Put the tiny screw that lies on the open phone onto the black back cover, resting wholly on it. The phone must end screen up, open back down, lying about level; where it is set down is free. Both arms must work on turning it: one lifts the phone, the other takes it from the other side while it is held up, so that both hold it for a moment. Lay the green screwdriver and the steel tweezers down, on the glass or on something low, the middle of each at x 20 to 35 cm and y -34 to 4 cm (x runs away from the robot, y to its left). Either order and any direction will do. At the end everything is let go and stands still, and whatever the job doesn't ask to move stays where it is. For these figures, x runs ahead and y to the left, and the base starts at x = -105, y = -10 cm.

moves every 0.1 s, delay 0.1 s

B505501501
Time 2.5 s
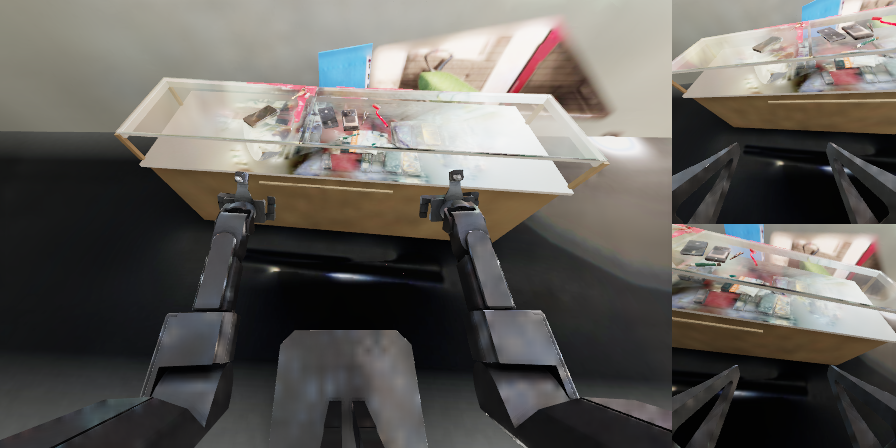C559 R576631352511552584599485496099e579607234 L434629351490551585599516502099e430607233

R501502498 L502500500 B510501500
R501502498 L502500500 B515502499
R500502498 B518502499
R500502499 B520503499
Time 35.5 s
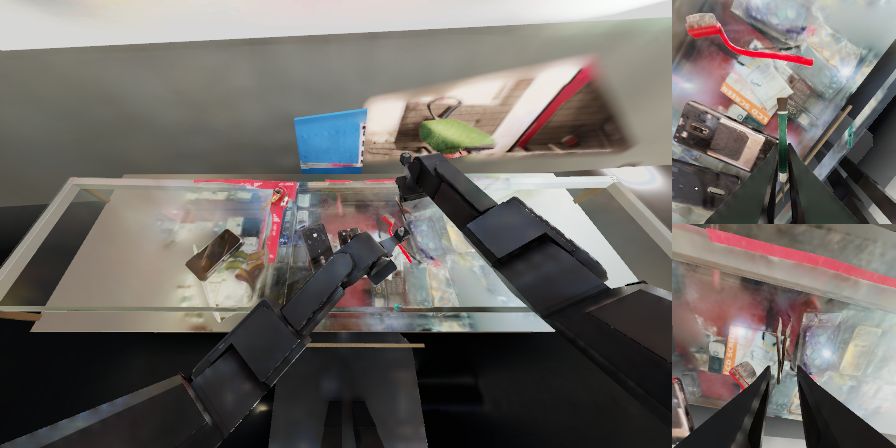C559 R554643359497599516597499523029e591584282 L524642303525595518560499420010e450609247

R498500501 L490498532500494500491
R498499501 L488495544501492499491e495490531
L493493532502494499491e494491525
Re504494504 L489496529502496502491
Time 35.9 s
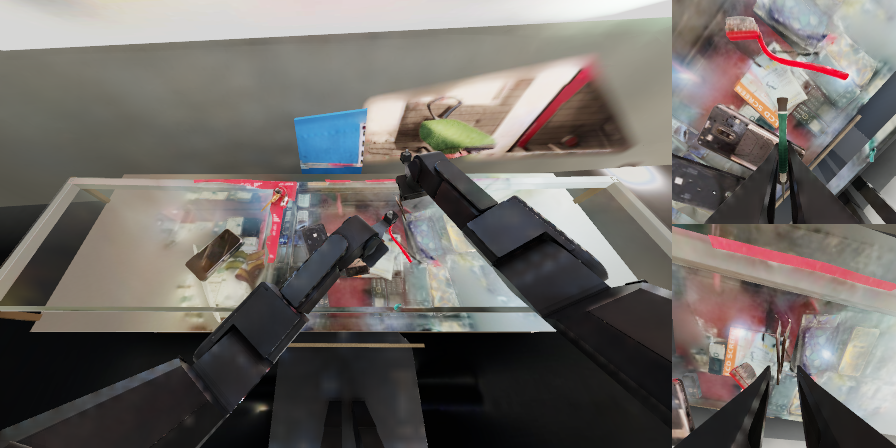C559 R554643360497598517597499523029e591584282 L521642315524595519566498425010e449607254

Re505494504 L491501528500495501491
R504499501 L490499538500494500491
R504500500 L493494530501495499491
R502500500 L495493529501495499491
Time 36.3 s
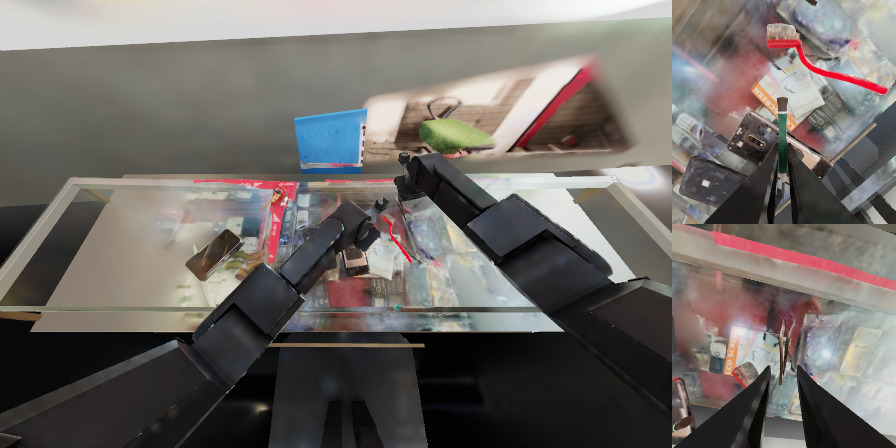C559 R553643359497599517597499524029e592583283 L516644325521596520570500429010e448604262

L495496530501494498491e499489522
L493495540501492498491e499485529
L493492531502496501491
Re504494504 L492497526500496501491
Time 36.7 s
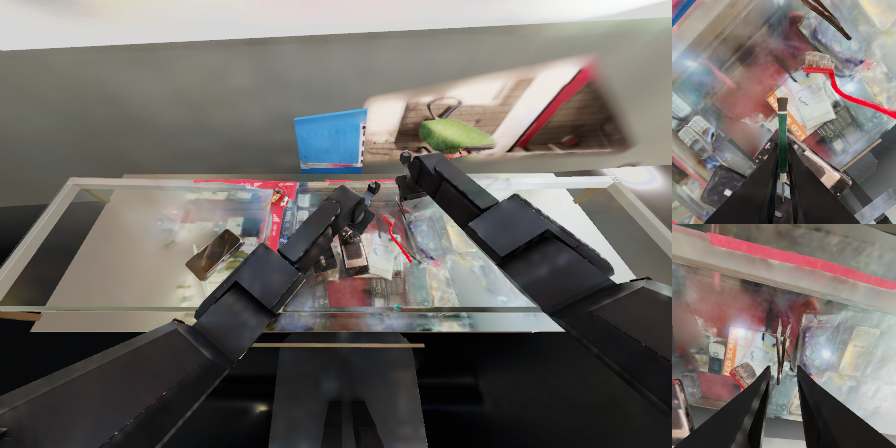C559 R554643360497599517597499523029e592582283 L514642337521595523576499435010e448600269

Re504493505 L491501528500495500491
R502499501 L490498538500493500491
L496492529501495498491
R499501499 L499496527501495498491
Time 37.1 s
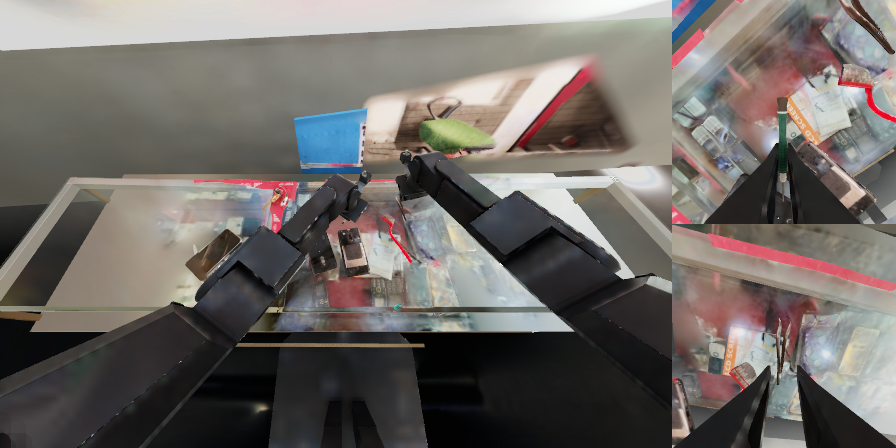C559 R554643360497599517597499523029e593581284 L509644347517596524579501439010e448596276

R498502499 L498505528500494498491e507485521
L494506534499493499491e508480526
L494512526501495501491
L502524509
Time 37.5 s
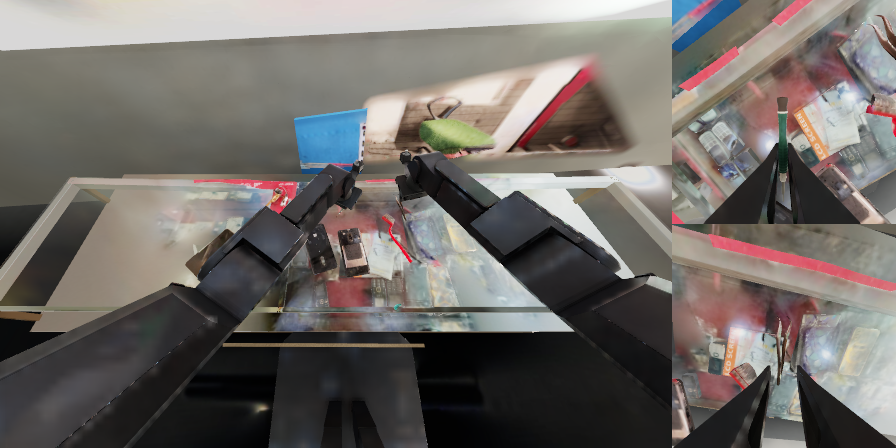C559 R554643360497598517597499523029e593581284 L506646359517595527584500446010e450591283

Re503494504 L506525495
Re504493504 L503517494
R505499501 L505505498
R503500500 L507500498
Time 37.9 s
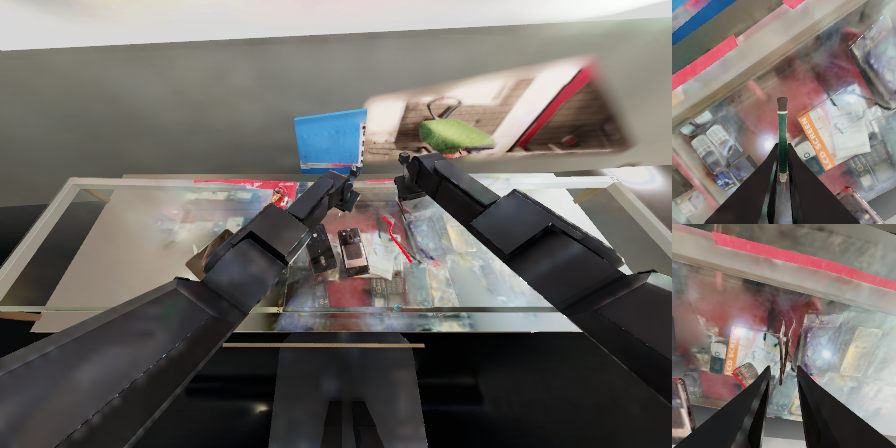C559 R553643360496599517597499524029e593579285 L505654360517595526585499448010e452589285

L507500498500500500517
L507500498500500500517
L507500498500501500514
L504500499
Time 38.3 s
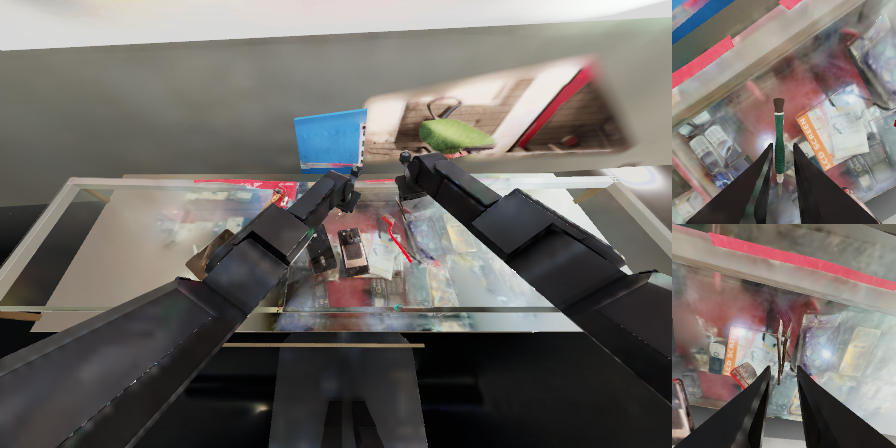C559 R554643360497599517597499523029e594579285 L506654359517595526585499447023e453589285

L503500499
L502500499
L503500499
L503500499
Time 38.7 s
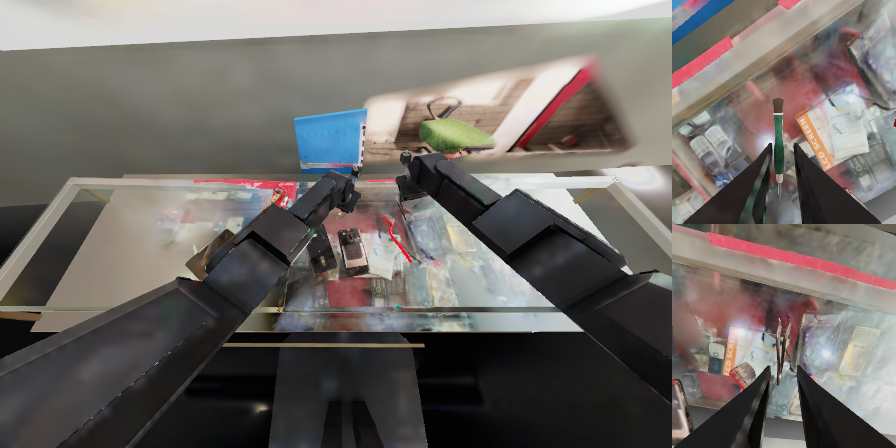C559 R554643360497599517597499523029e594579285 L506654359517595526585500447024e453589285

L503500499
R493499491499499500500 L502486499
R486500482498498500500 L501472499
R478501473498496500500 L494464497501500494514
R476507464497495500500 L481467493499499490514
R478508466497495499500 L472478489498497491508
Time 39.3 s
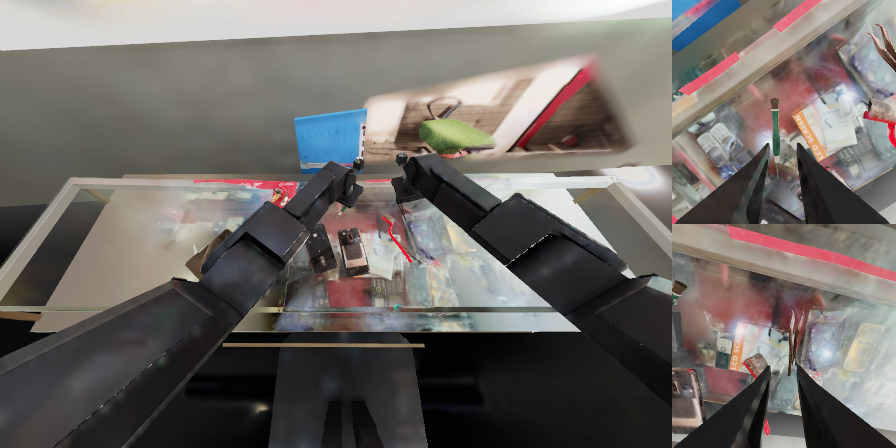C559 R549641354496599515597500525029e594581284 L506644358519595523584496446033e449590284

R480504469497496499500 L469485487497497491513
R478502470498496499500e501504495 L473485484496498488513e465507481
R476503468498495500500e501503496 L468487486497497489507e464505480
R477504466497494500500 L461489486497497491513
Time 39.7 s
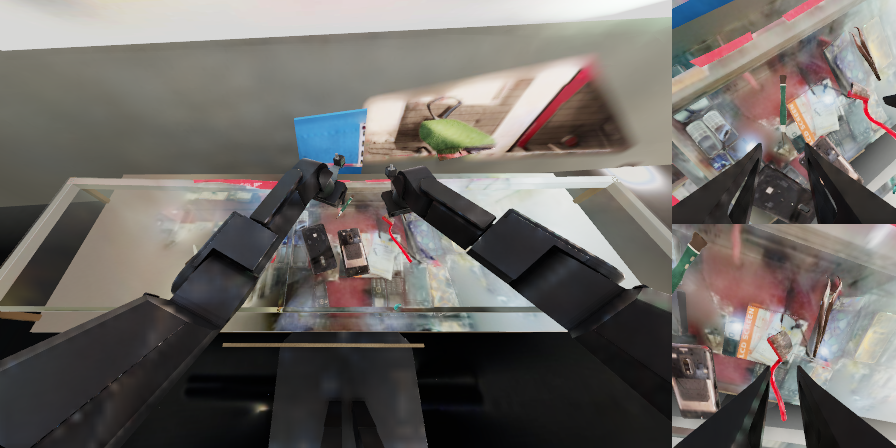C559 R541642343498599512596499529029e594584280 L496638353532593518584481449048e437593278

R478504466497496500500 L465488483496497488512
R477505465497495499500 L467488484497498489507
R474504465497495500496e496503499 L465488484496497490513
R473503466497495500500e495501503 L464487485496497489513e463494481
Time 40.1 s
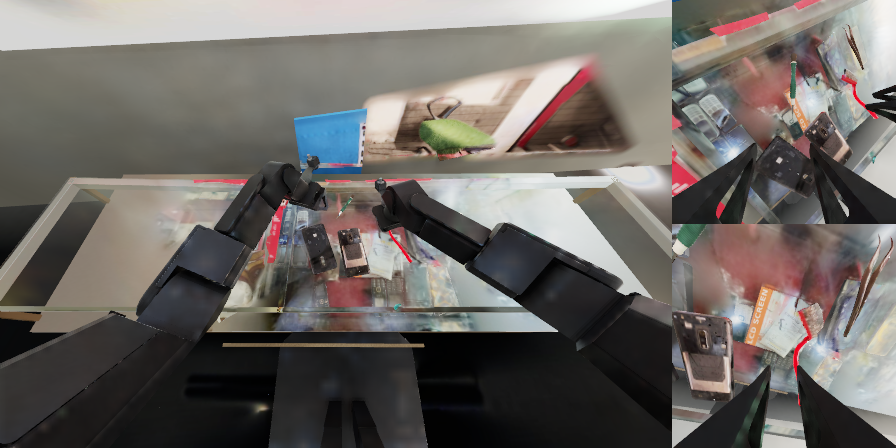C559 R535644331499600508595499532028e594585278 L483634347546588512581465453062e425593270

R474501467497494500500 L465487485497497489508e461491482
R475498472498495500500 L459490484497498493513
R473500470498495500500 L467490480495499490512
R468503464497495501500e487502506 L469491481495498490507
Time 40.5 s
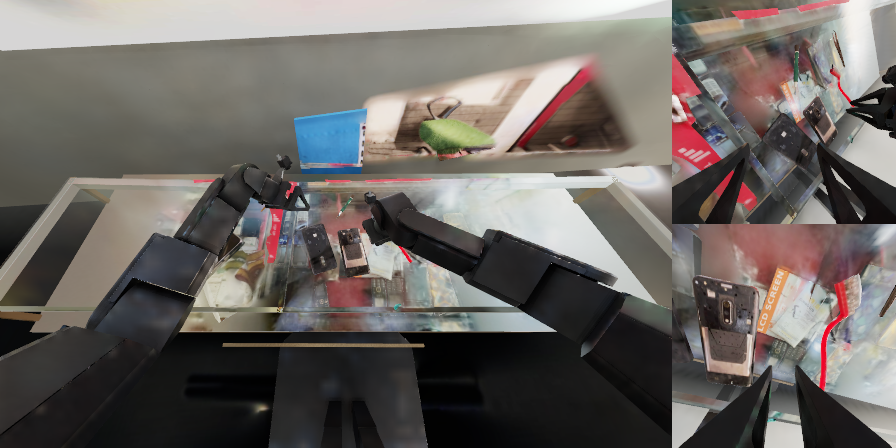C559 R528643320501600505593498537025e592586279 L470629341559580508575449458079e412590264

R470504464497495502500e487499509 L466490485497497492513e466484484
R478501474498494500500 L468490487497497493512e464480487
R481497485500497501500 L470495486497500498507
R481498486500497501500 L484494489498500495500
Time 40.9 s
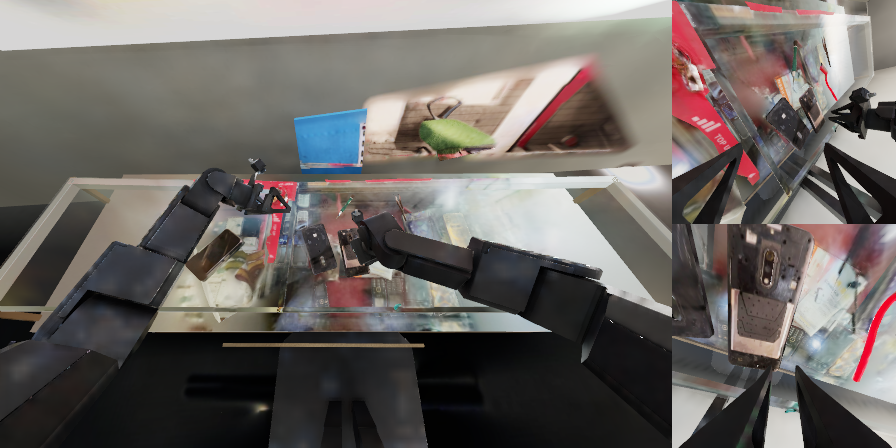C559 R521646308501600501591499540025e589586281 L458625336568573507570438464093e402586258

R483499487499497501500e490493514 L491498490498500495500e485489494
R488503491e493490516 L487499491498499497507e481484496
R494502500502497500500 L482500492498500501507
R495503499 L489495497499500498500
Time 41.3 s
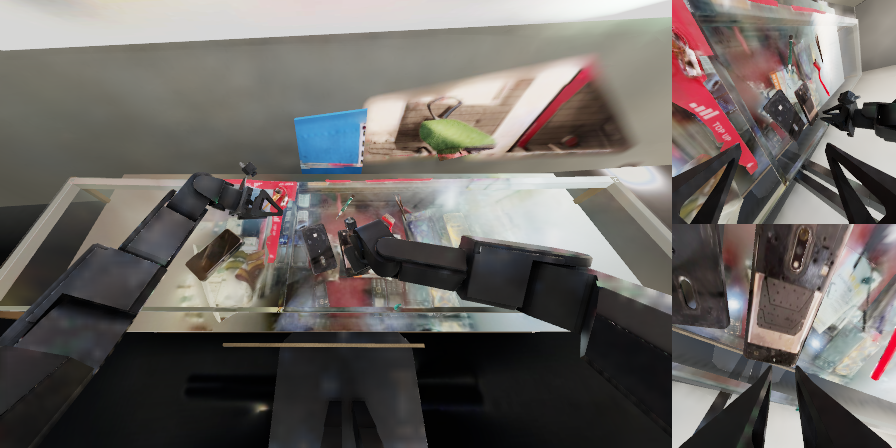C559 R517647304501600500590499543025e586585284 L454624332572569504566433466097e396582256

R496505495 L493495497499500497500
R496506494e495494509 L492496497e488487500
R495508493e494493510 L490496497499499498500e485483501
R498504499501497498500 L487497496
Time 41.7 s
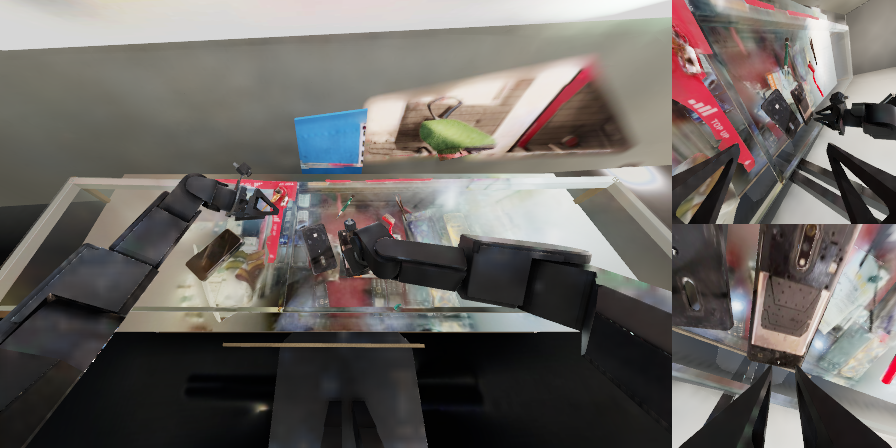C559 R516649302499600499591501542025e586584285 L452623331576565503563429467099e394579255

R497501503 L494493503
R497501501 L499494503
R497501501 L499494503
R497501501 L499494503
R497501501 L499495502
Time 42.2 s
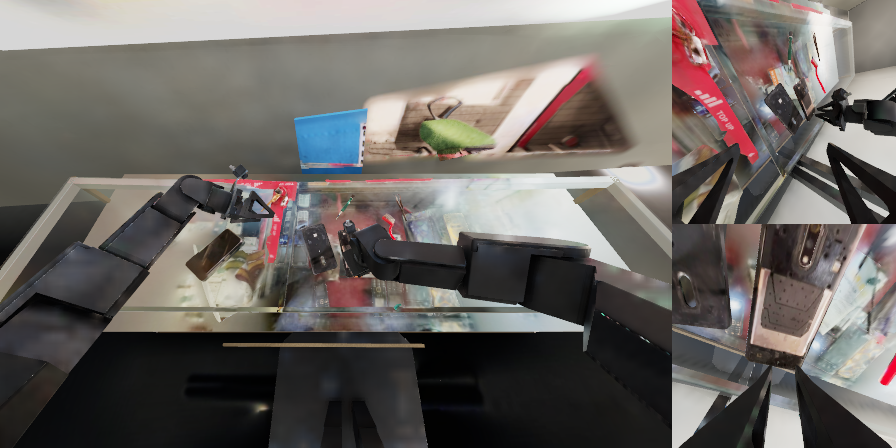C559 R516649302500600500590500543025e586583286 L450623330575566503563429468099e391577255

R497501501 L499496501
R497501500 L500498500
R497500500 L500499501
hold
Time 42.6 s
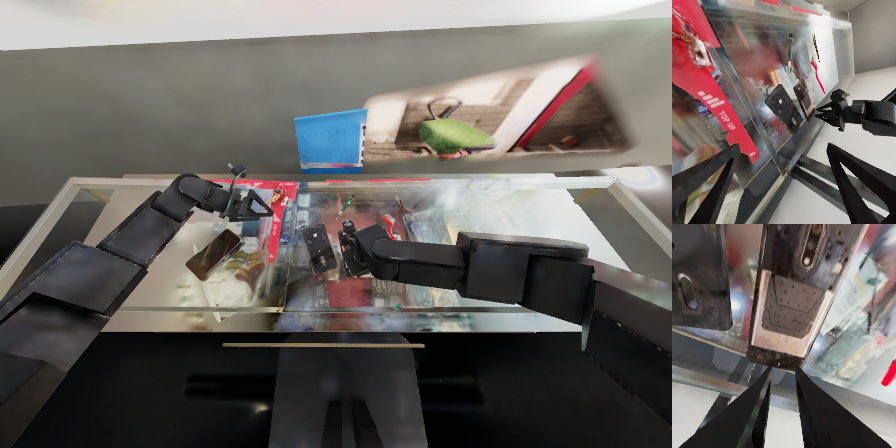C559 R516649302500600500590500543025e585583287 L450623331575566503563430468099e391576255

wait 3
R499503498
R499505496
R499506495
R500506495
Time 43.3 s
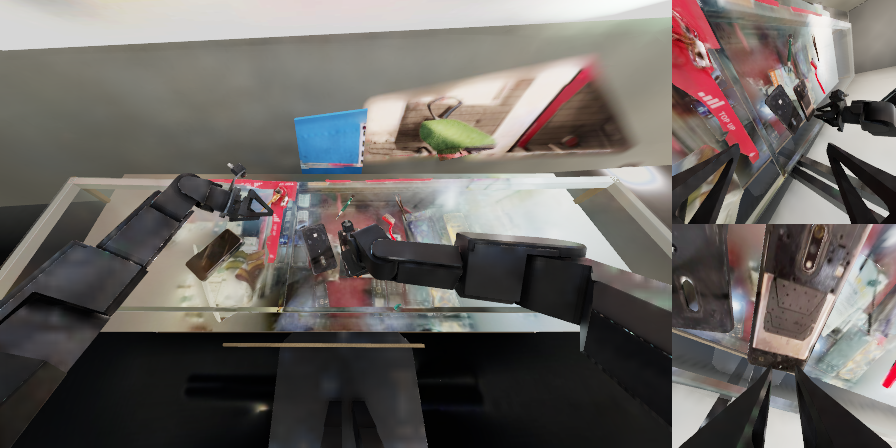C559 R515650303500600500590500543025e584583287 L450623331575566503563430468099e391576256

R500509494e498498503
R501510493e498498503
R503508496
R502505499
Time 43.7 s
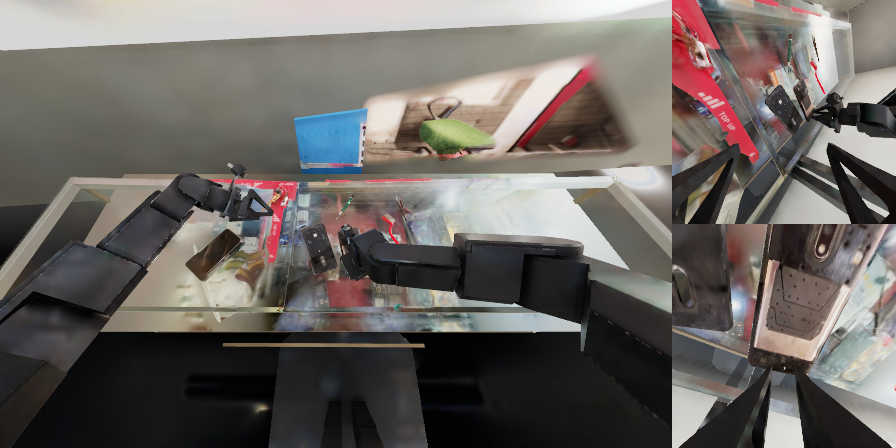C559 R515652301499600500590500544025e584583287 L450623331575566503563430468099e391576256

R503505499
R503505499500501499475
R503505499500501499475
R503504497499500499489
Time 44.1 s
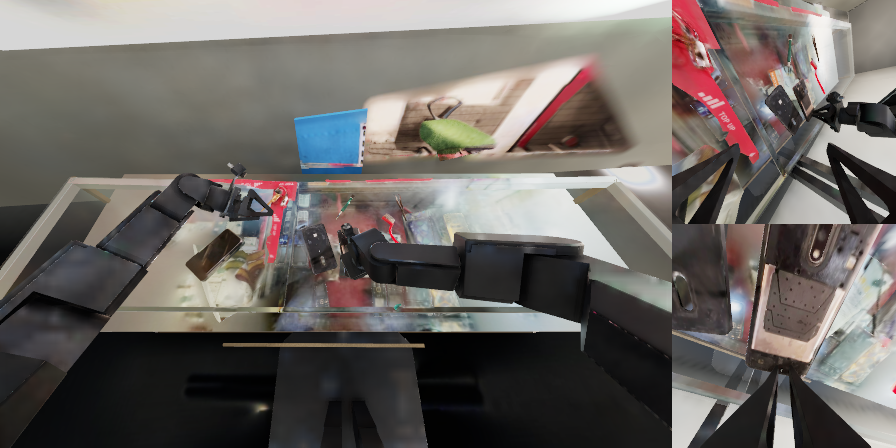C559 R515652302499600501590500544006e584583287 L450623331575566503563430468099e391576256

R503504497
R503504497
R503504497
R503504497
R504504497
R503504497
R503504497
R503504497
R503504497
R503504497
R503504497
R502493499
R500483500
R486482510500497501500
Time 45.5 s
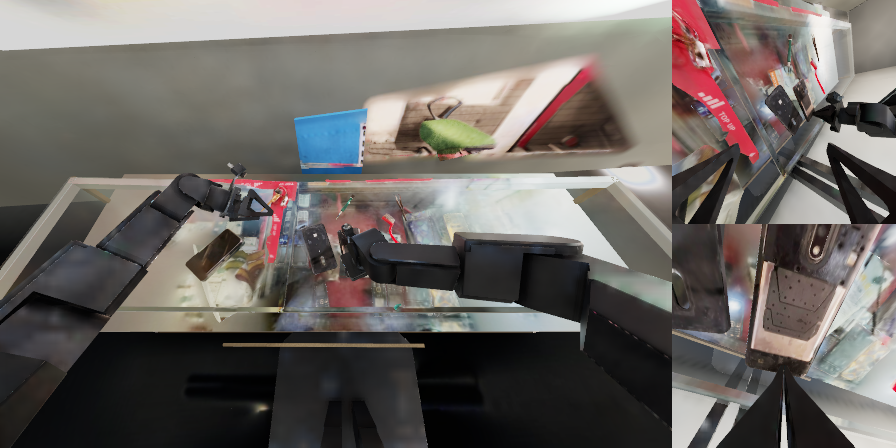C559 R515652301501600499590499543001e583582288 L450623331575566503563430468099e391576256

R472482523502494503500
R469486525501495502500e474484523
R472493525501496500500e472484522
R475496530503495499500
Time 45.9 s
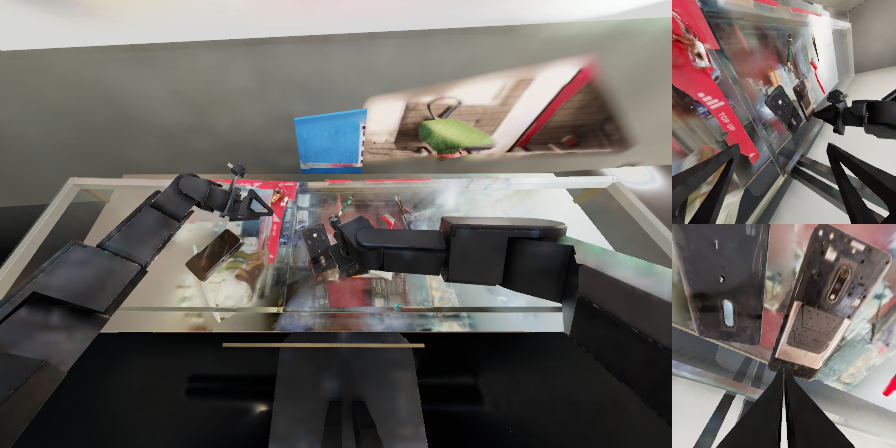C559 R506647307500600498587501549001e576578294 L450623331575566503563430468099e391576256

R473498527501495500500
R472498526501495500500
R473497530501496500500
R474496529501497500500
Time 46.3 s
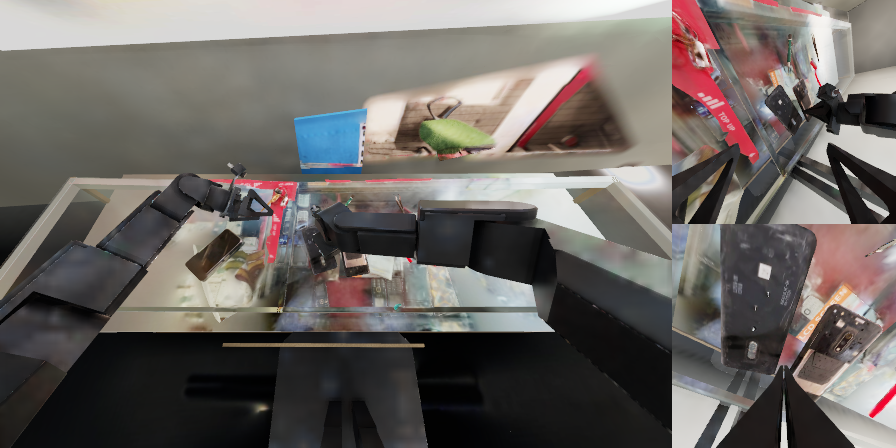C559 R495647316500600499582500557001e565575299 L450623331575566503563430468099e391576256

R485497521
R487498516501499500500
R486500514500498501500e483489507
R484498517501498501500e480488508
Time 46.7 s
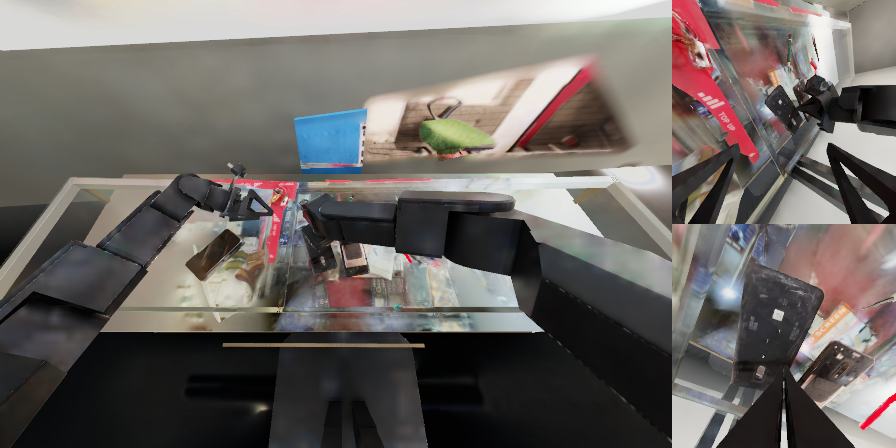C559 R489648322500600498580501559001e556572302 L450623331575566503563430468099e391576256

R486496517503497500500
R491499511
R498502503
R500503499
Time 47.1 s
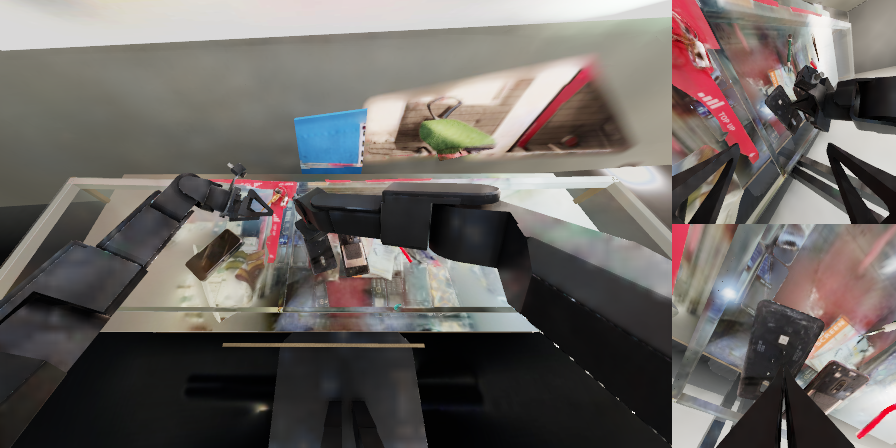C559 R484648327500600500579500561001e551569303 L450623331575566503563430468099e391576256

R501504496
R503505496
R503506493499499500500
R502506492
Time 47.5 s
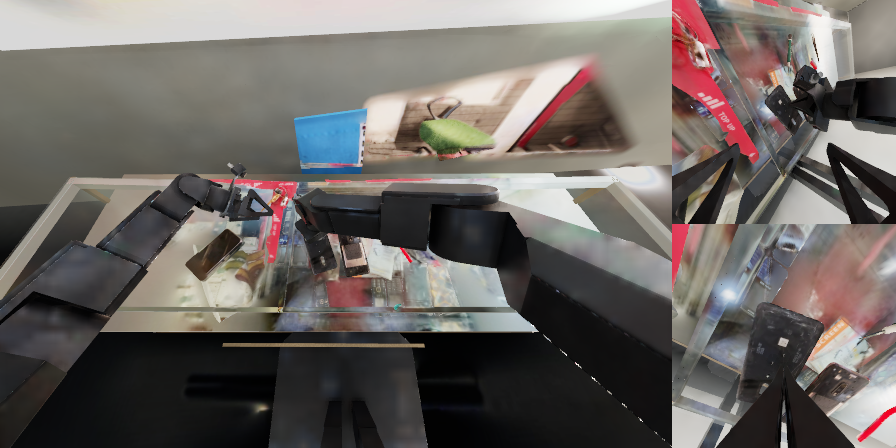C559 R484649326500600501579500561001e550570303 L450623331575566503563430468099e391576256

R502504495
R502502497
R502501498
R502501498
R502501498
R502501498
R502501499
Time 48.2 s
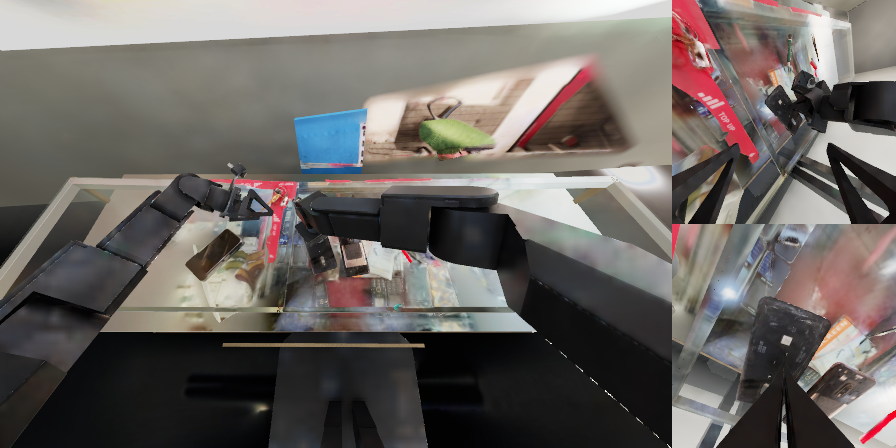C559 R485650325500600500579500562001e550570303 L450623331575566503563430468099e391576256

hold
hold
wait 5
R502502496
R503504492
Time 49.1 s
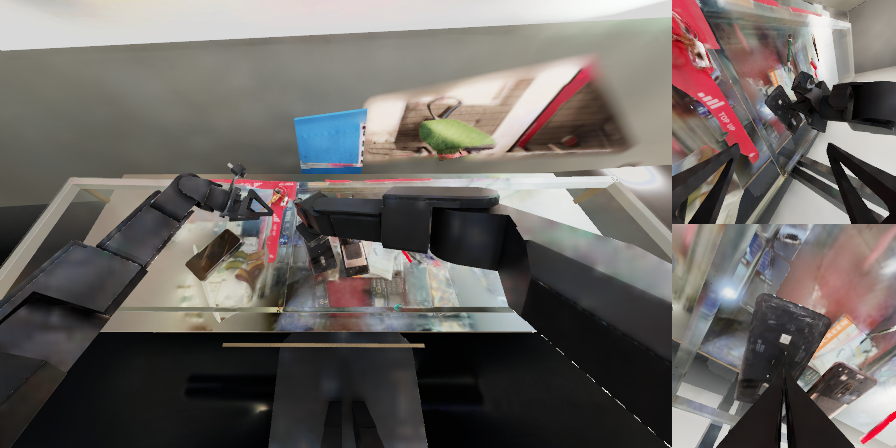C559 R485651325500600500578500562001e551571302 L450623331575566503563430468099e391576256

R503506492
R503506494
R503505496
R504505497
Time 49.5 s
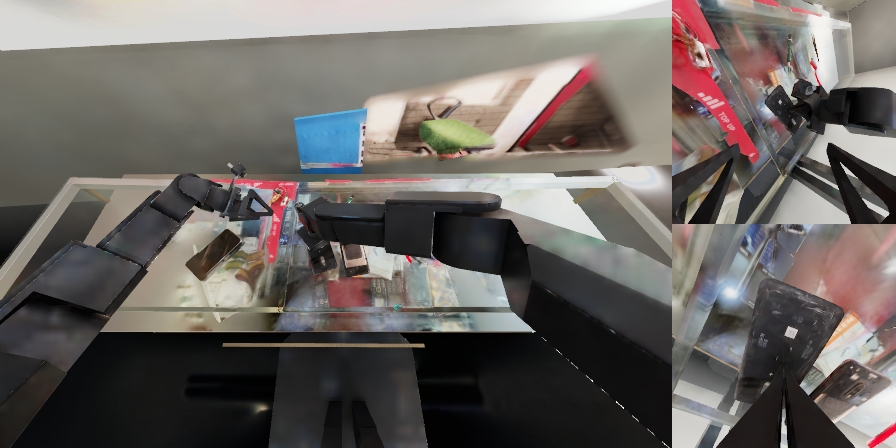C559 R486652322499600499578501562001e552572301 L450623331575566503563430468099e391576256

R503503498
R502501500
R501500501501499499514
R501500501501500499509
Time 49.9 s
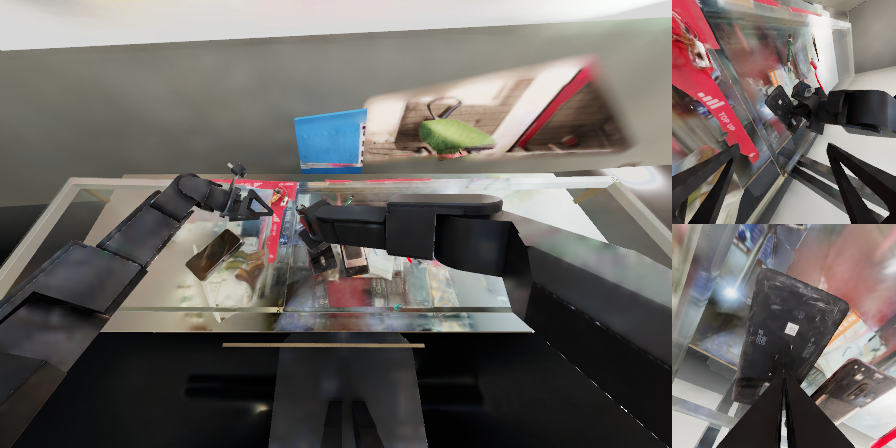C559 R486653321499600499578501562002e553573301 L450623331575566503563430468099e391576256

R501500501501500500506
hold
hold
hold
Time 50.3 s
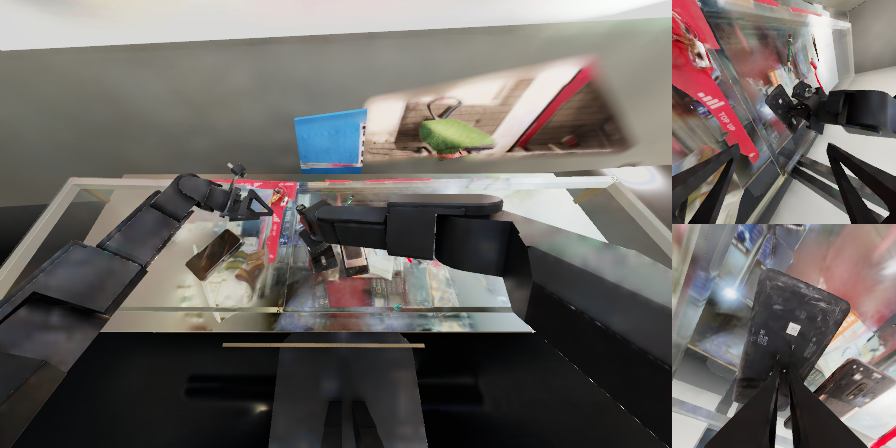C559 R487653321499600500578500562009e554573301 L450623331575566503563430468099e391576256

R501488500500500500509
R502476501500501500509
R509475510501507501528
R517477522503513501524
R524486525501517501534
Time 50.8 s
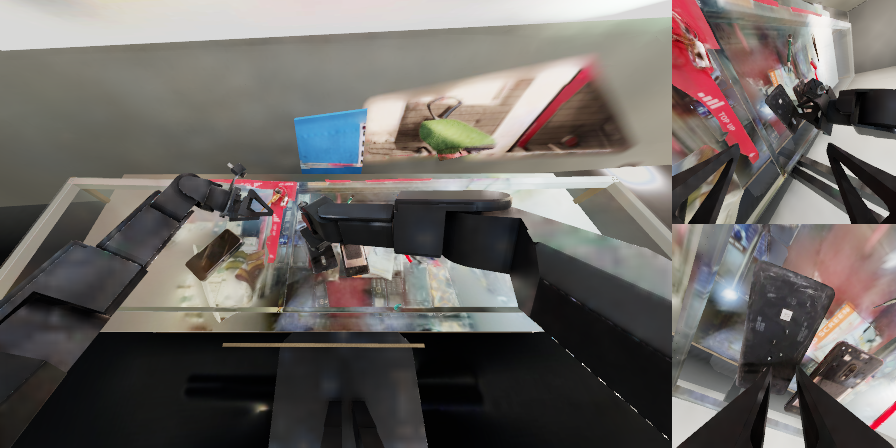C559 R490648321501600500582500557032e557572302 L450623331575566503563430468099e391576256

R526493524500518501523
R524495523500518501533
R522497520500516500522
R517499516500512500512
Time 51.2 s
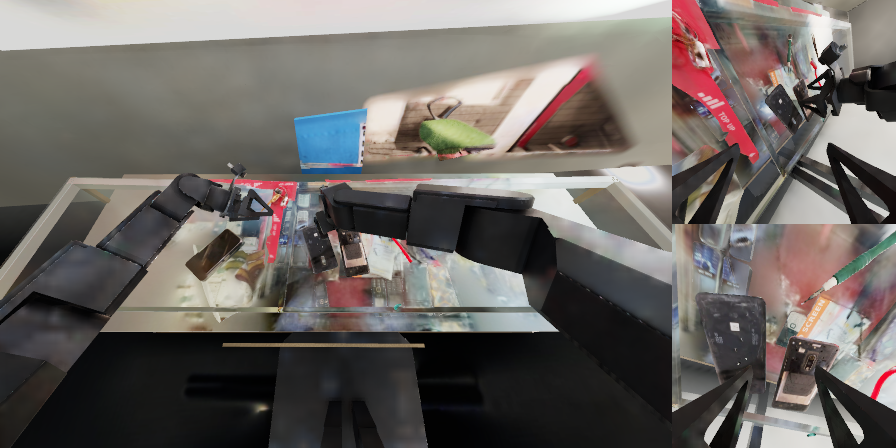C559 R499645330500600501593500536074e564571302 L450623331575566503563430468099e391576256

R516502511500510500516
R515505507499510500516
R515507504498510500509
R510506502499507500500
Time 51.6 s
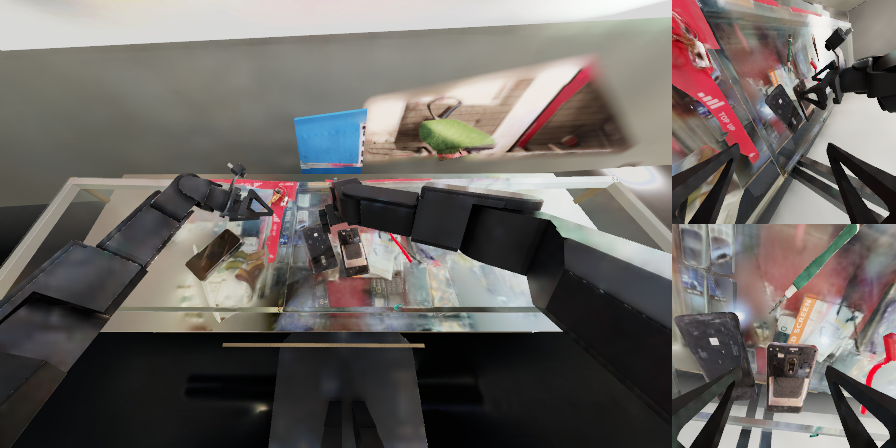C559 R505645333500600501597499524094e566571301 L450623331575566503563430468099e391576256

R506505499499503500500
R503505497
R503506496
R503507495
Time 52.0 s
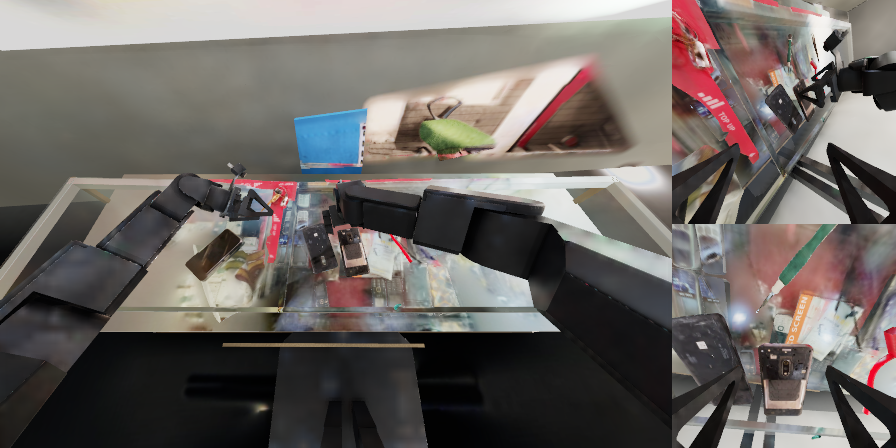C559 R507647333501600501598499521094e567573300 L450623331575566503563430468099e391576256

R503507495
R502505496
R501502498
hold
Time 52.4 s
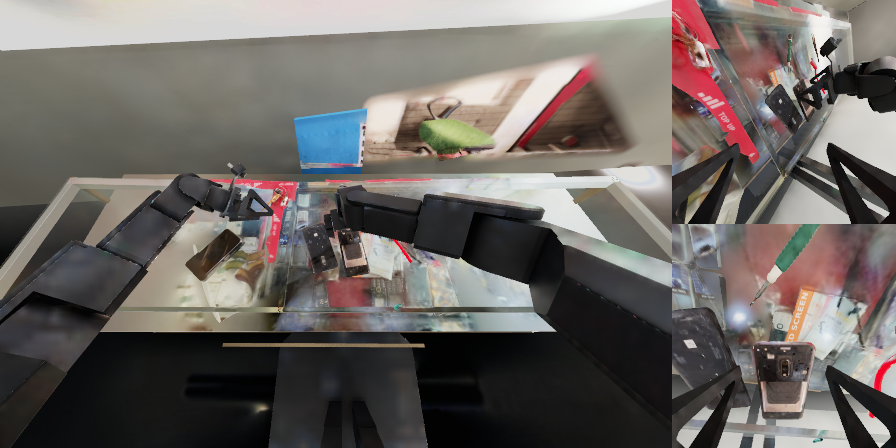C559 R507650331501600500598499520094e568574299 L450623331575566503563430468099e391576256

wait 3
R500501496500501501500
R501503492
R501506488500501501500
R501507488
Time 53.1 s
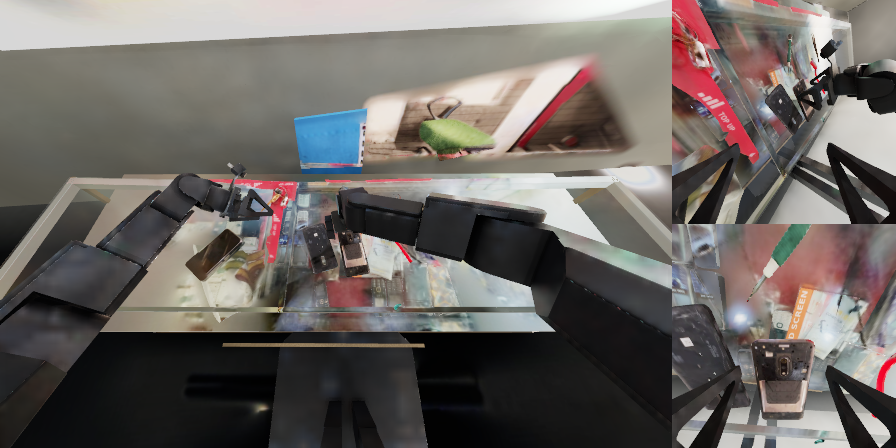C559 R508650330500600501598500519094e569575298 L450623331575566503563430468099e391576256

R500506490
R500505493
R501505496
R501505495
